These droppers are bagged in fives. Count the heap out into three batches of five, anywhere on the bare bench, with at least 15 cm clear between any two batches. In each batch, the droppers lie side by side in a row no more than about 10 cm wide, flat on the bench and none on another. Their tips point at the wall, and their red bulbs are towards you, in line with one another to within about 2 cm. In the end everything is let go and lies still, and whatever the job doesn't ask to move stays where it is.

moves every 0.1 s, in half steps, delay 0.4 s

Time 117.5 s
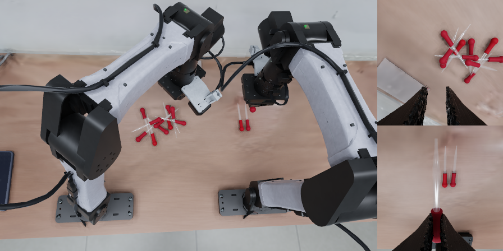C571 R557643317500600499600500504009 L512648325498600500425498434024

R498530496 L473580483489532511500
R498536496502500500504 L485578493491528505500
R496546498506500501500 L488580497494520503500
R494556501510500501500 L488582497494512503500
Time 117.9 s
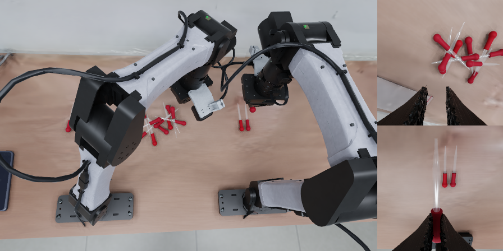C571 R557644316500600499600500504009 L510657322484598493417483447024

R493564505512500501490 L490562497496508504500
R493562513516498502491 L494538497
R494558524518498504504 L496518500
R494560525518498504500 L492512495
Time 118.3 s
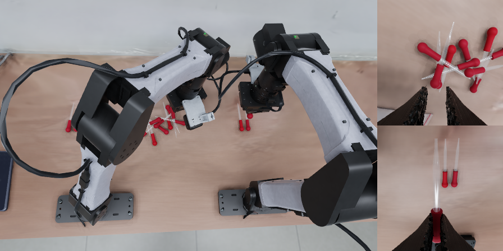C571 R557653313501600494600499503009 L508668320481598490412478458024

R493562527516498504500 L491512493
R494566525514498503490 L491512493
R492560523510498503491 L491514493
R492554521508498503504 L494516497
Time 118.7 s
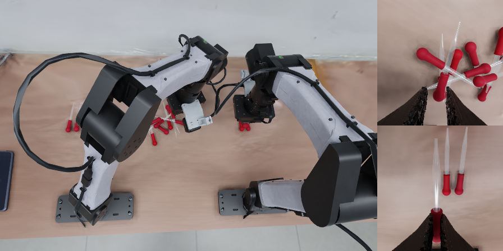C571 R558665312501600496600499503009 L509671321481598490411479459024

R492532521508498503500 L494520497
R492514517508498503500 L496522500
R493504513506498503490 L494524499
R493502507 L494524499
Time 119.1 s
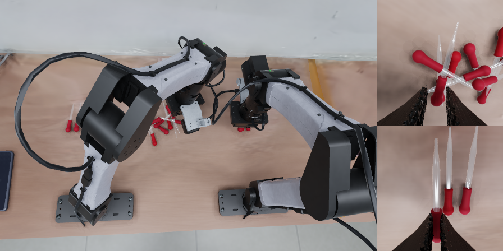C571 R558676313501600498600499503009 L508673320480597490411477460024

R494502503502498502504 L494520499500498500482
R494502501 L494514501500498500482
R494508501 L496498502500498500493
R494514501500498502490 L496482502
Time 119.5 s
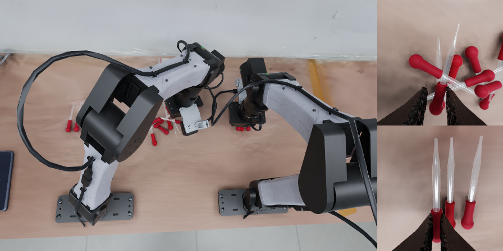C571 R557677315501600501600499503009 L507676319480597490411477460024

R496520502 L494460495
R496522502498500502504 L495440491
R496516504500500502514 L493422471510486499500
R496510504500500502509 L491410451520476496500
